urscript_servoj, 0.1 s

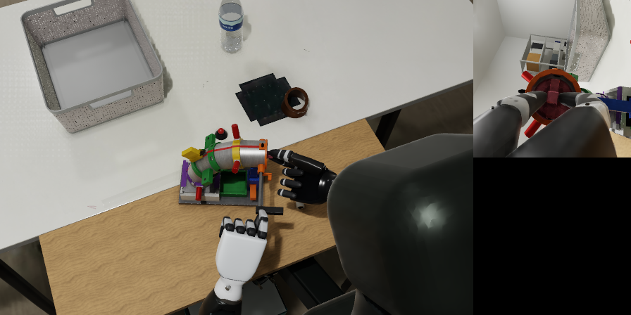R joints -32 -37 42 -33 115 -7 -61, 447 -77 175, 85 53 6, 12 -8 -99, 11, tips -22 59 215, -15 88 209, -21 60 145, -42 70 137, -64 81 133. L joints -2 10 -31 -12 105 3 41, 330 -7 175, 63 -77 -12, 3 -13 99, 11, tips 25 102 182, 18 136 181, 26 99 132, 45 106 120, 66 117 112. Camera -4 184 1107, 44 -18 -88, -38 -93 0
servoj([-0.5644, -0.6390, 0.7247, -0.5752, 2.0064, -0.1275, -1.0571]) # right
rq_move(227) # right
set_thumb([-0.022, 0.059, 0.215]) # right
set_index([-0.015, 0.088, 0.209]) # right
set_middle([-0.021, 0.060, 0.145]) # right
set_ring([-0.042, 0.070, 0.137]) # right
set_little([-0.064, 0.081, 0.133]) # right
servoj([-0.0321, 0.1711, -0.5373, -0.2153, 1.8364, 0.0440, 0.7216]) # left
rq_move(228) # left
set_thumb([0.025, 0.102, 0.182]) # left
set_index([0.018, 0.136, 0.181]) # left
set_middle([0.026, 0.099, 0.132]) # left
set_ring([0.045, 0.106, 0.120]) # left
set_little([0.066, 0.117, 0.112]) # left

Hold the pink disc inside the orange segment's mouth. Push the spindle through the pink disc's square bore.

servoj([-0.5645, -0.6397, 0.7233, -0.5752, 2.0089, -0.1275, -1.0571]) # right
rq_move(255) # right
servoj([-0.0474, 0.1624, -0.5356, -0.2090, 1.8313, 0.0387, 0.7032]) # left
rq_move(255) # left
set_index([0.018, 0.135, 0.181]) # left
